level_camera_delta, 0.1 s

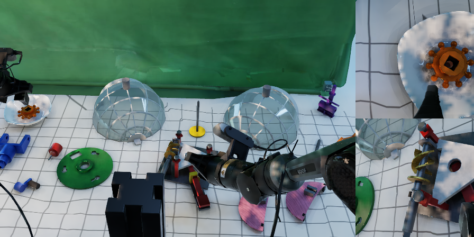R 51 644 603, -41 58 71, 82 58 1, 0. L -425 621 824, 4 86 51, 100 -1 -7, 50. Camera 718, 0 64 77, 100 0 0

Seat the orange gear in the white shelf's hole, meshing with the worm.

R500500500500500500500 L502502502500500500501
